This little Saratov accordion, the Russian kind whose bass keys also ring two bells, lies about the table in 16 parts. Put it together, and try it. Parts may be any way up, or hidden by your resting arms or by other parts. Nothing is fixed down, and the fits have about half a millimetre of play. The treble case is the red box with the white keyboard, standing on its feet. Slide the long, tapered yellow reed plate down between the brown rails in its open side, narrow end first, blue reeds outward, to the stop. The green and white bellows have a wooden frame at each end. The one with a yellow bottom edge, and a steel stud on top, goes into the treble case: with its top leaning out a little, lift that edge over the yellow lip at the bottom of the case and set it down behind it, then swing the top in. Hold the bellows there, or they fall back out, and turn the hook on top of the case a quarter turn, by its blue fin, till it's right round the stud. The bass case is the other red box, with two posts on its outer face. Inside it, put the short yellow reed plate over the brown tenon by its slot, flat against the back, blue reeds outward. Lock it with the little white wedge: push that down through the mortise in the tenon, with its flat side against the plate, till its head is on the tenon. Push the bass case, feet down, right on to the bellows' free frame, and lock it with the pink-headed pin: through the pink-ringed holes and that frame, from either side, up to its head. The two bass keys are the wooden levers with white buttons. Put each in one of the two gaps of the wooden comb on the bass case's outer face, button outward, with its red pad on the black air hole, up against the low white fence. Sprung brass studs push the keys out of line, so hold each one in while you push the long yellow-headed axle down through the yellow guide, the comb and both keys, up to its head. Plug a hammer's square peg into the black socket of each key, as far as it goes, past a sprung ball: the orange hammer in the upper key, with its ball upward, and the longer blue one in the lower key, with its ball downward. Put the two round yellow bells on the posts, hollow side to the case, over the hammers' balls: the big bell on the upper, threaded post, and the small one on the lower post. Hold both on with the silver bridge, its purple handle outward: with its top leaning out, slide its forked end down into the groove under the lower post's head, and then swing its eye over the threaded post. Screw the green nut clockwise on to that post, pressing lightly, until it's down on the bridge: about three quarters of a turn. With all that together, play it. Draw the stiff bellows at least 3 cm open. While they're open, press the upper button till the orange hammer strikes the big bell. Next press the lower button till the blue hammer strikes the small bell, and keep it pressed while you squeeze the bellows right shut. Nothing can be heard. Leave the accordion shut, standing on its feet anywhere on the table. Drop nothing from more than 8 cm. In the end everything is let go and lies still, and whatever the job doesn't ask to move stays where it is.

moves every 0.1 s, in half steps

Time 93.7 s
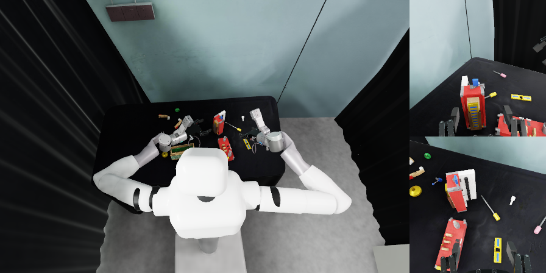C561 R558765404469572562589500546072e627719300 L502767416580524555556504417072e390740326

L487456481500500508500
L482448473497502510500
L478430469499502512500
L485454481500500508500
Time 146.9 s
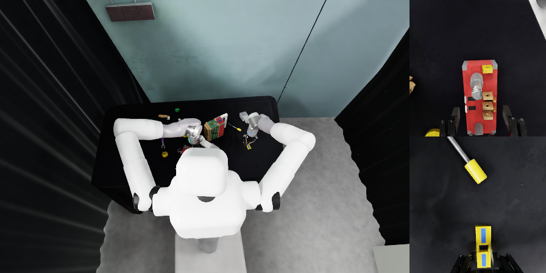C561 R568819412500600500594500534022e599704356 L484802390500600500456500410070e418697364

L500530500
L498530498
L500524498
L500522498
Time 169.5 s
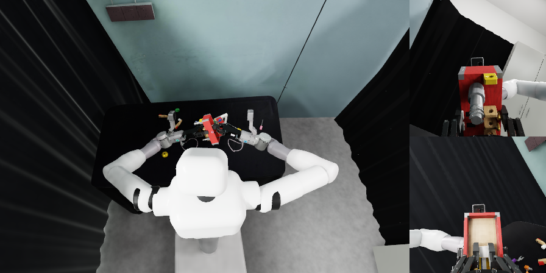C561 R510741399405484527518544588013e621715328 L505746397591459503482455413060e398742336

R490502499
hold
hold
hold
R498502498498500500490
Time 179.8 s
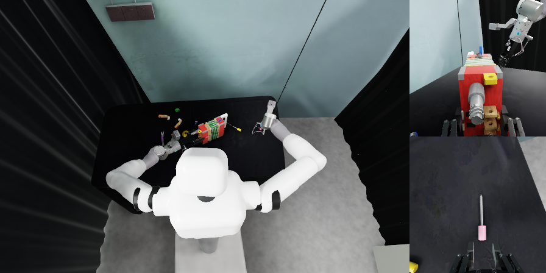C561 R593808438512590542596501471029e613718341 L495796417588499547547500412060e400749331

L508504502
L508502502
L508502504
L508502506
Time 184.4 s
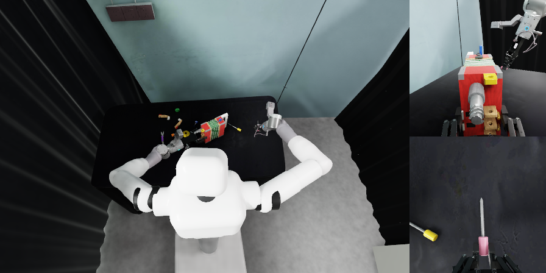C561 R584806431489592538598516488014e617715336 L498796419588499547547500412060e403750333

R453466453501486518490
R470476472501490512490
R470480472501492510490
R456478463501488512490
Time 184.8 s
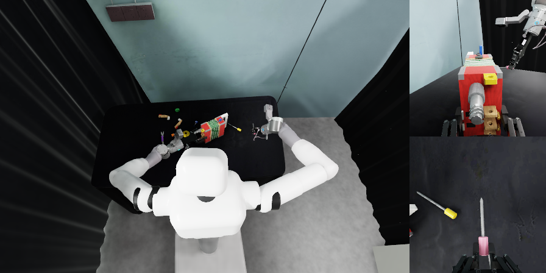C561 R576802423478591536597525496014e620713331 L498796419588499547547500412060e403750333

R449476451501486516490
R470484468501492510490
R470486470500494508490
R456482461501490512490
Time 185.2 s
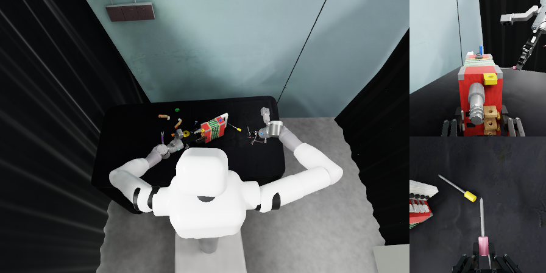C561 R568800415468588534594533503014e623712326 L498796419588499547547500412060e403750333

R445482451501488516490
R468488470501492510490
R466490472501492510490
R454488463501490512490
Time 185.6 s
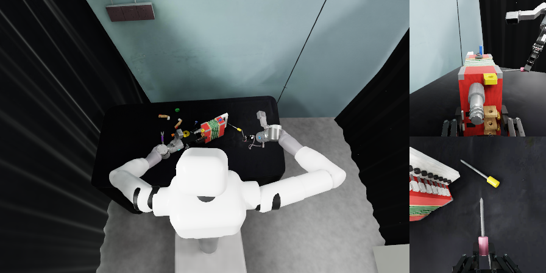C561 R560798408459586532591540508014e624711323 L498796419588499547547500412060e403750333

R445488453501488514490
R466492468501492510490
R464494470501494510490
R452492467501490514490
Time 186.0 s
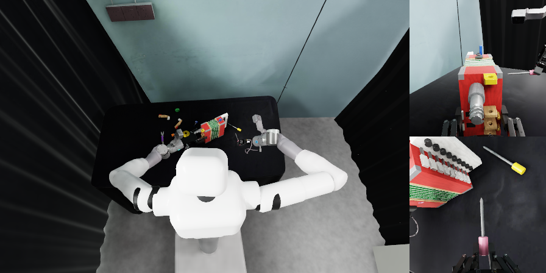C561 R549796400448581528586549515014e625711320 L498796419588499547547500412060e403750333

R439494456501486516490
R464496472500494508490
R460498474501492510490
R444498475503488516490e498518502
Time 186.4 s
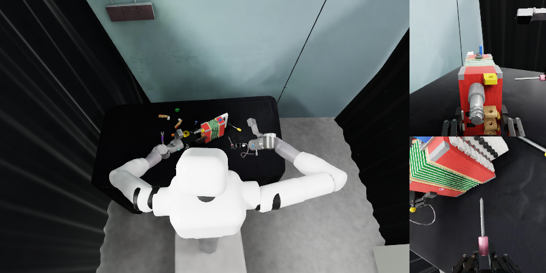C561 R540796394440576525580556522014e625712320 L498796419588499547547500412060e403750333

R432502466501486518490e494524506
R455500477501492512490
R453504489501490512490
R442506497503488516490
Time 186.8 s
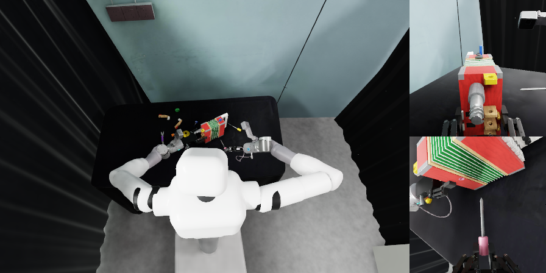C561 R531796390432570521573563527014e624715321 L498796419588499547547500412060e403750333

R442508497503488516490
R456510497503490512490
R469506510502494508490
R477504517
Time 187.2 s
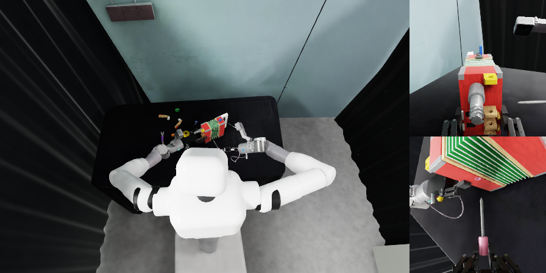C561 R521799390424563517565569533014e621720327 L498796419588499547547500412060e403750333

R483500519500498504490
R485498517
R487498517
R487496515502498502490
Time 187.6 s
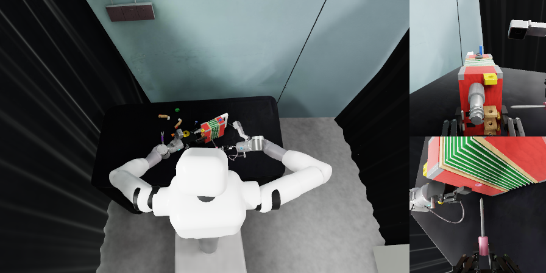C561 R518800392423562516563570533014e619722330 L498796419588499547547500412060e403750333

R489494517
R489494517502498502490
R491494513
R494494508
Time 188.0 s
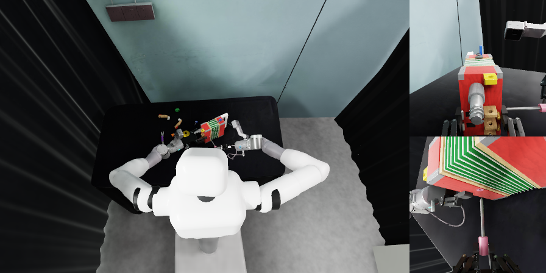C561 R517800394422561516562570534014e617723332 L498796419588499547547500412060e403750333

R498492506
R498492506
R498492506
R498492504
R498494502
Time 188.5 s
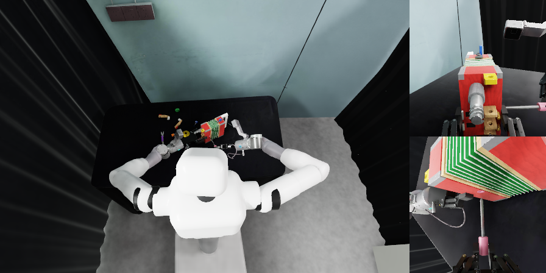C561 R517800395422561516562570534014e617723332 L498796419588499547547500412060e403750333

hold
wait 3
R500500502
R500498504498500498490
R498498508
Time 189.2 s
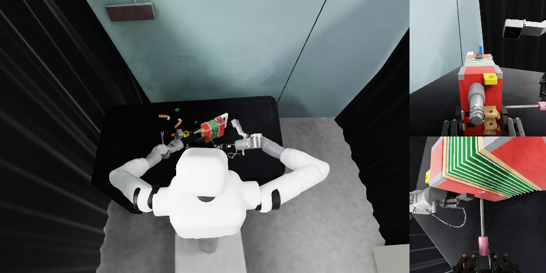C561 R516799395423561515563570534014e617723333 L498796419588499547547500412060e403750333

R495498510
R496500508
R496500508
R496502508
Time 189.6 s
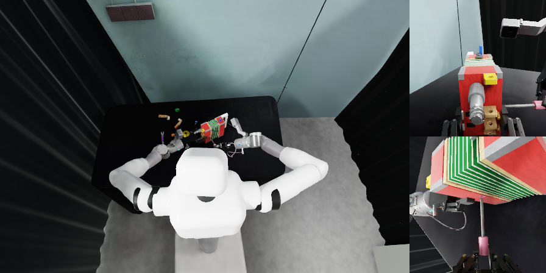C561 R516799397423562515563570534014e616723334 L498796419588499547547500412060e403750333

R494502508
R495500510
R493500512
R495500510
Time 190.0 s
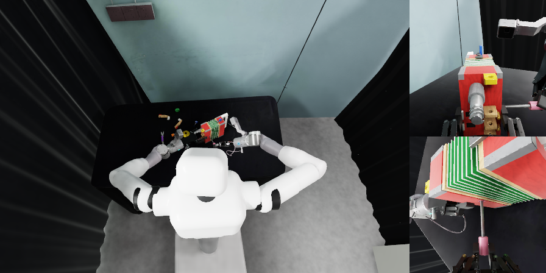C561 R515799399423562515563570534014e615724335 L498796419588499547547500412060e403750333

R493500510
R493500512
R493500512
R493500512
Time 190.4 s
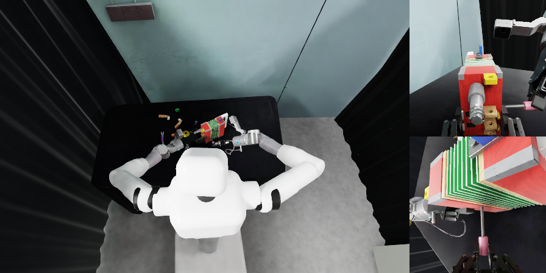C561 R514799401423562515563570534014e614724337 L498796419588499547547500412060e403750333

R493500512
R493498510
R493498510
R491500513
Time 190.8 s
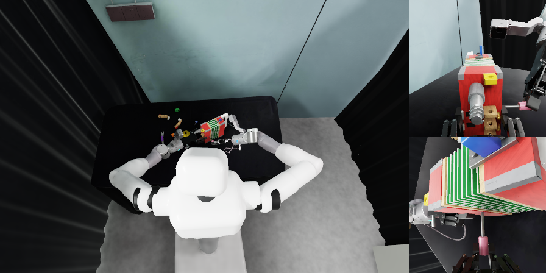C561 R513799403423562515563570534014e613725339 L498796419588499547547500412060e403750333

R493500512
R493500512
R491500513
R493498512
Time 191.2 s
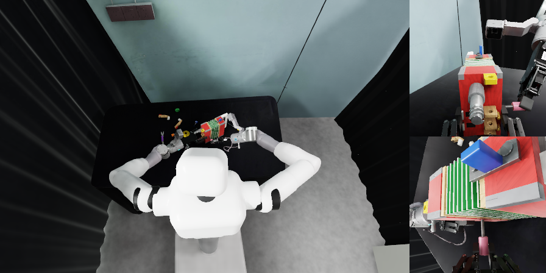C561 R511799405423562515563570534014e611726340 L498796419588499547547500412060e403750333

R493498512
R493500512
R493500510
R493500512
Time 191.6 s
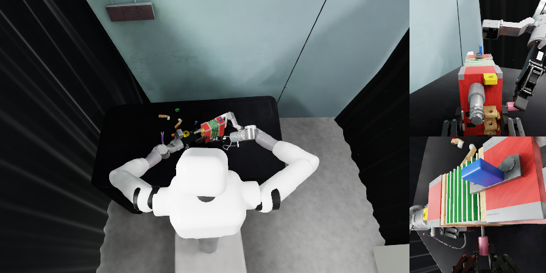C561 R510799408423562515563570534014e610726342 L498796419588499547547500412060e403750333

R491500513
R493498512
R493500510
R493500512
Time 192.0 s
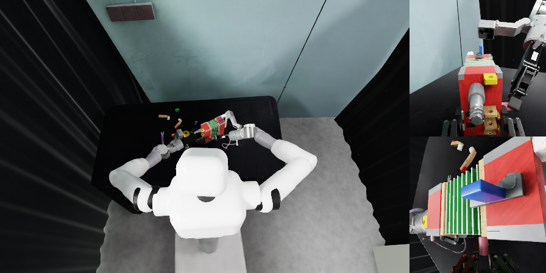C561 R509799410423562515563570534014e608727343 L498796419588499547547500412060e403750333

R493500510
R494498508
R494500506
R494500508
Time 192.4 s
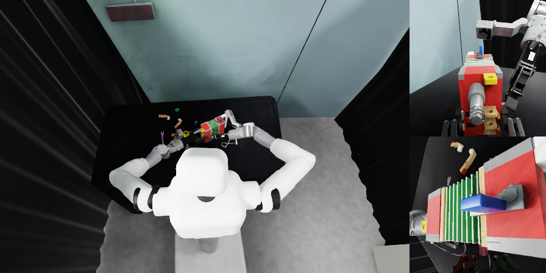C561 R508799411423562515563570534014e607727345 L498796419588499547547500412060e403750333

R494500506
R496498504 L502500496
R496498504 L504500496
R496498502 L504500496
R496498502 L502500496
R498500504 L502500496
R498500504 L502500496
R498498502 L504500496
R498498500 L502500496
R500500500 L502500496
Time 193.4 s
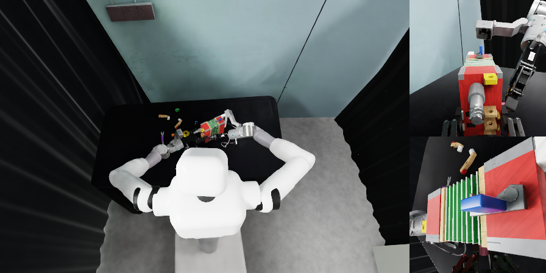C561 R508799411423562515563570534014e607727345 L498796419588499547547500412060e403750333

R500500500500502502514 L502500496500500498514
R500500500500502502509
R500500500500502500506
L496504504500498502493
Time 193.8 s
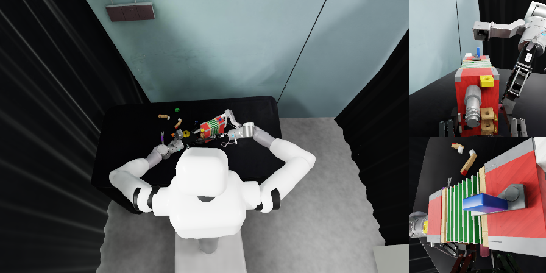C561 R508799411423562516563570534022e607727345 L499795418589498546546500411072e403751333

L496504504500498502491
L496502504500498500494
hold
hold
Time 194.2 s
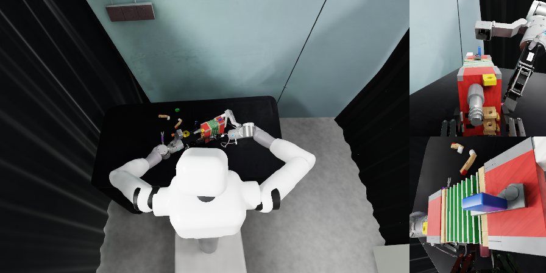C561 R508799411423562516563570534022e608727344 L499796419588499547547500412064e402750333

hold
R520484497 L473502486498498502500
R540468492 L446502473
R544464495 L442504471496498504500
R522478501 L443504487489492513465
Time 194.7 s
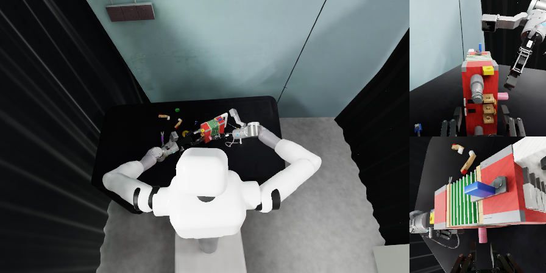C561 R514794410423562516563570533022e611724341 L490796414587503549549499413058e396747328

R506492502 L440500500481486521465
L431494514483486523477
L431492524485488521494
L449494523489490515500
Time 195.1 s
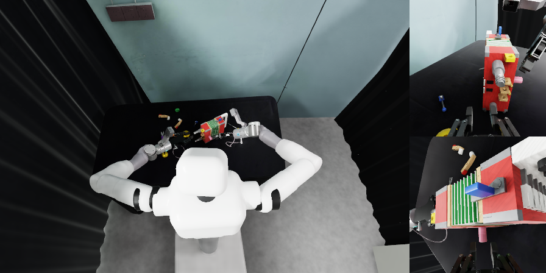C561 R515794410423562516563570533022e612724341 L478797416581521555556496418029e388739324

L452492531491490513500
L444496537489488517500
L444494541491488517500
L448494543489490515500
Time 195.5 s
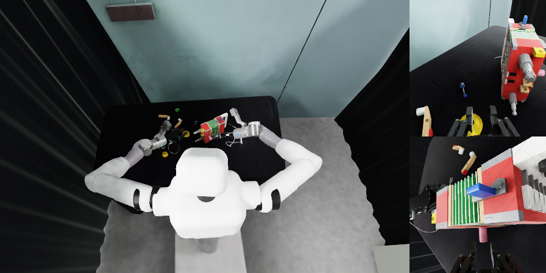C561 R514793410423562516563570533022e612723341 L467798423573536558563495423029e385733324

L445500547487488517500
L447496547489488515500
L451502549489488517500
L449508553487488521500
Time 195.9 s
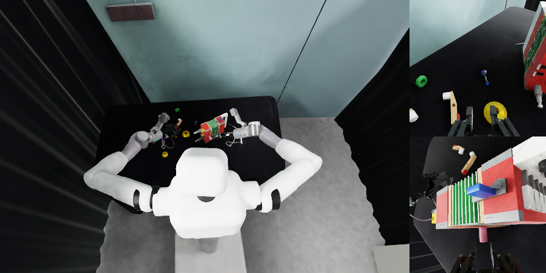C561 R514793410423562516563570533022e612723341 L456800432563551559570496429029e385731327

L466502542491490515500
L476506537491490513500e513508519
L480518535487490515500e518510525
L486514533489490515500
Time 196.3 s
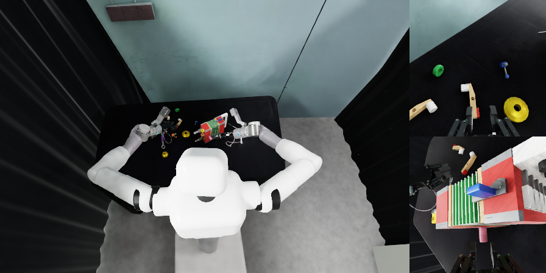C561 R514793410423562516563570533022e612723341 L452803438554561558575497434029e388731331

L495514524493492510500
L503516516496496504500
L503518510496498504500
L500516508
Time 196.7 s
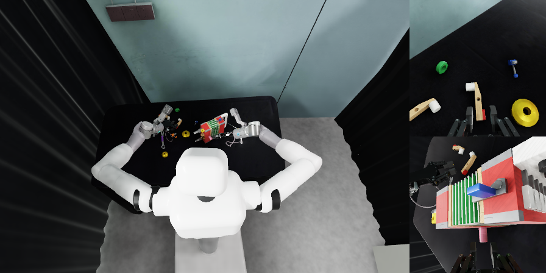C561 R514793410423562516563570533022e612723341 L451807442548567557577499437029e391732335

L502512508498498504500
L502512508
L504512508498498502500
L500510508
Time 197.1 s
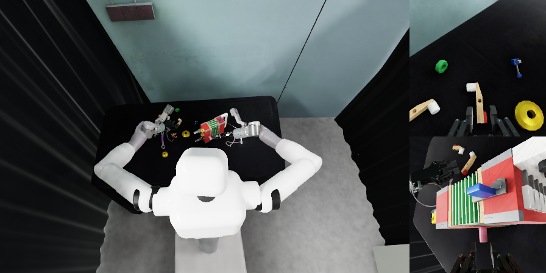C561 R514793410423562516563570533022e612723341 L452809443546568557578499438029e392733337

L500506504
hold
hold
hold
L504514508500498502500
